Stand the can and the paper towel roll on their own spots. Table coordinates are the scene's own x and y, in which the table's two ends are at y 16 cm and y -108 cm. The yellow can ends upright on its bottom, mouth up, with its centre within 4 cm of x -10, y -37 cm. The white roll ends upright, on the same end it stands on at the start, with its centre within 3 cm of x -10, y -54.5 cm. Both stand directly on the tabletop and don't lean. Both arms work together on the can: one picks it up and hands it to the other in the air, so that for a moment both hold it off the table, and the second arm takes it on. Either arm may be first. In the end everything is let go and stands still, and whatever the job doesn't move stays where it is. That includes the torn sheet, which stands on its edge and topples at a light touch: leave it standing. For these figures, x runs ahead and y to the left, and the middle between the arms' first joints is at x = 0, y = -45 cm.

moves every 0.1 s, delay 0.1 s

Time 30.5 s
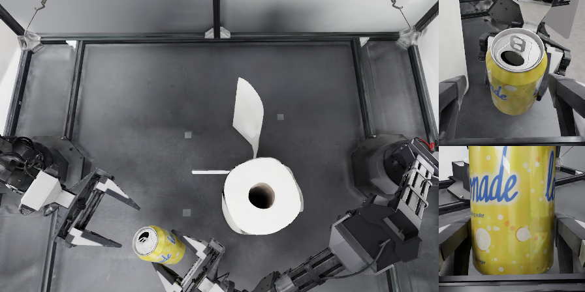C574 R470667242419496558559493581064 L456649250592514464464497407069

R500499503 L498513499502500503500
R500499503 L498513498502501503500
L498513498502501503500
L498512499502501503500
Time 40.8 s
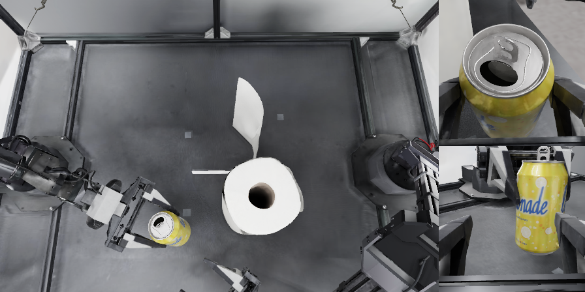C574 R488661228419494558558494581069 L475665252587538470467500406064

R506499500 L509521521506498509490
R506499499 L509524519505498508490
R506498499 L507521516504498507490
R506498499 L505513511503498504490
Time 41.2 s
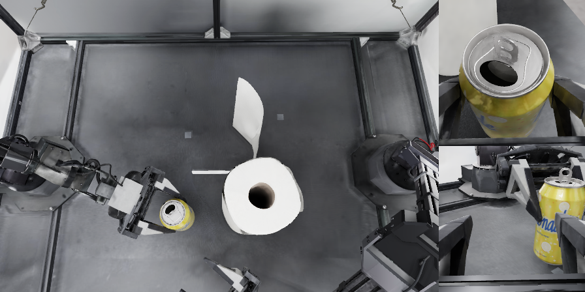C574 R488661228419494558559494581069 L477673258584548474469502405064

R506498499 L503512507501499502490
R506498499 L502512504501499501490
R506498499 L502511504
R505499498 L501510504
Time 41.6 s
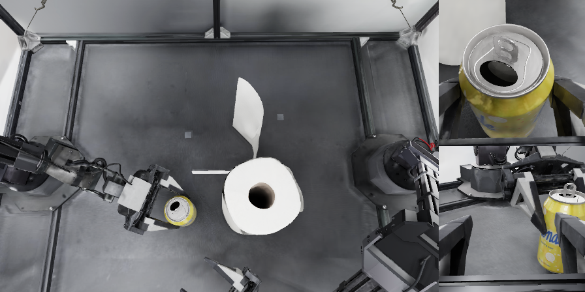C574 R489661229419495559559494580069 L478677259583550475470503405064

R504500498 L500509504500499501490
R503500496 L499509504
R502501498 L499509504
R501500498 L499509504
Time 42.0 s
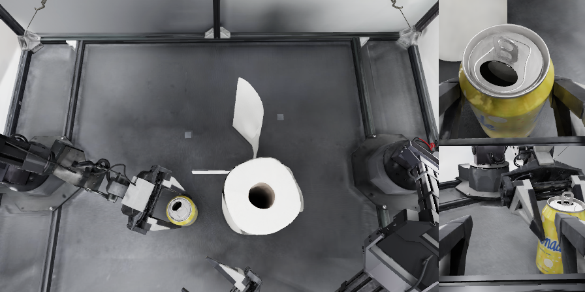C574 R489661228420495559559494580069 L479679260582551475470503405064

R501500498 L498506504
R501500498 L498504504
R501500498 L498502504
R501500498 L497503504
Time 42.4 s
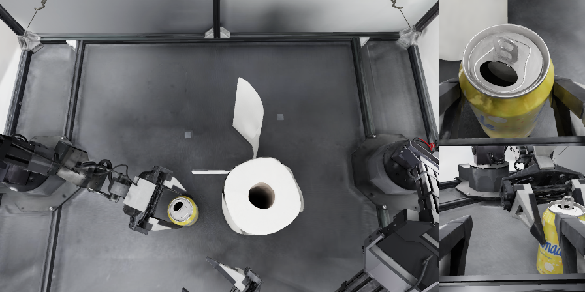C574 R489661228420495559559494580069 L479680260583550475470503405064

R501500498 L497503504
R501500498 L497503504
R501501498 L497503504
L497503504
L497502503
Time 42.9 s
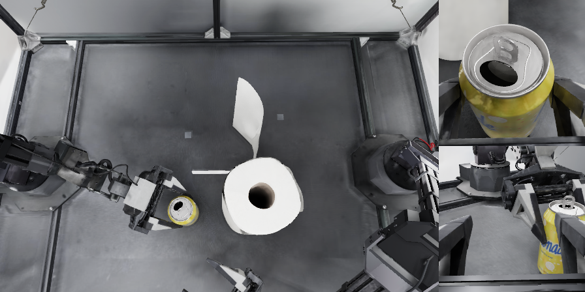C574 R489660228419495559559494580069 L479680260583551475470503405064

L497502502
L498501501
hold
hold
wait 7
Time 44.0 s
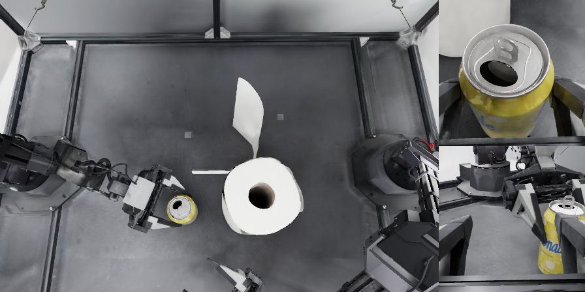C574 R489661228419495559559494580069 L479681261583551476470503405064

L500502500
L500504500
L500504500
L500503500
L500503500500500501514
L499504500500500501506
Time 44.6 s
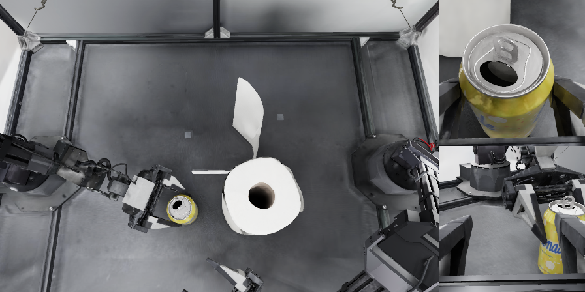C574 R489661228419495559559494580069 L479681261583550476470503405065

L500503500
hold
hold
hold
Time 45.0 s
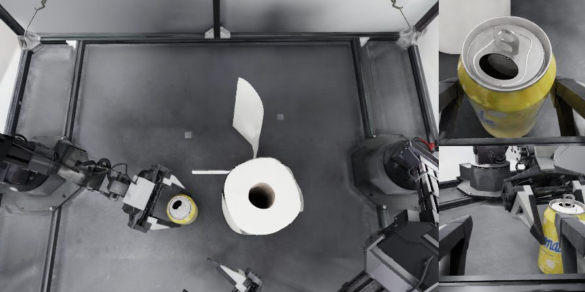C574 R489661228419495559559494580069 L478682261582551476470503405068

L493495502
L484489505
L475481509
L470476511
L470473511499501499500
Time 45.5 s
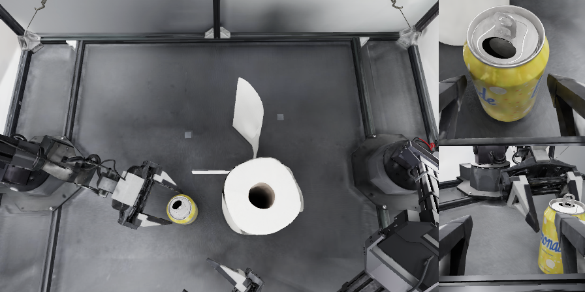C574 R489661228419495559559494580069 L471677263582552476470502405068

L473470511498503499500
L475466509501502500500
L483476507504501499500
L486480502506502499500
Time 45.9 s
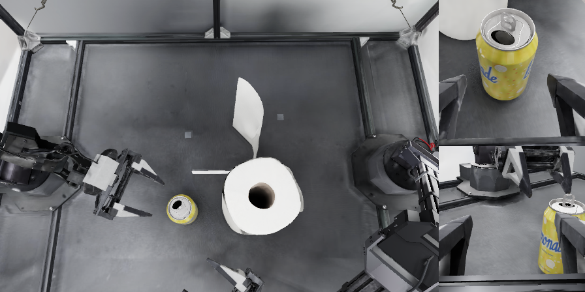C574 R490660228419495559559494580069 L462667267582551474471500404068

L488480502504500500500
L493485501504500499500
L499490500505502498500
L502493499503502498500
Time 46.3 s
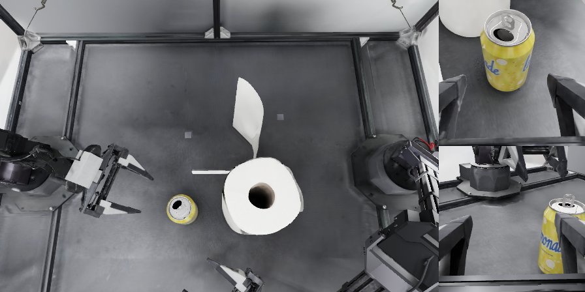C574 R490660228419495559559494580069 L458663267582552476472502404068

L503495499
L504495498
L504496499
L504496499
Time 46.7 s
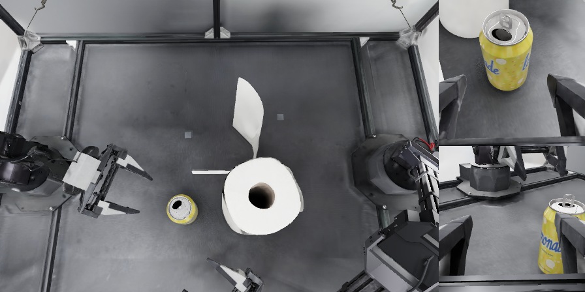C574 R490660228419495559559494580069 L458663267582552476470502405068

L504496499
L504496499
L504496499
L504496499
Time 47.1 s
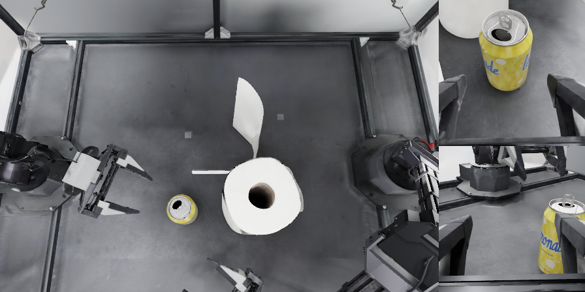C574 R490660228419495559559494580069 L458663267582552476470503405068

L504496499
L504496499
L504496499
L504496499
L503497499
L503497499
L502499499
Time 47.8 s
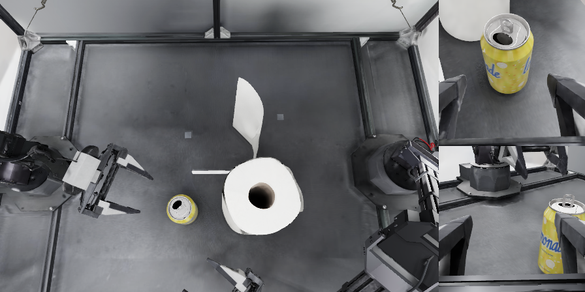C574 R490660228419495559559494580069 L459662267583551476471503404068

L501499500
hold
hold
hold
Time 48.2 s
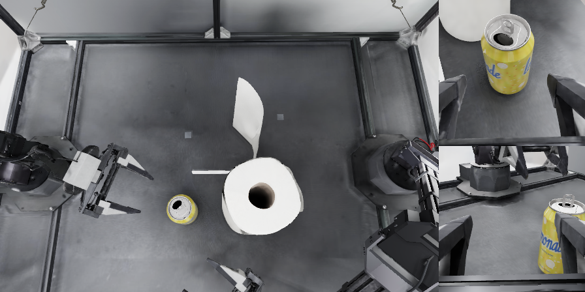C574 R490660228419495559559494580069 L459662267583551476471503404068

hold
hold
hold
hold
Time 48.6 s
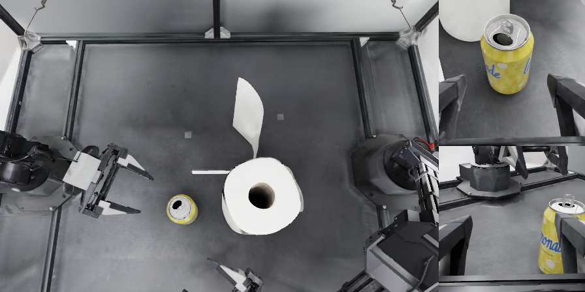C574 R490660228419495559559494580069 L459662267582551476471503404068

done
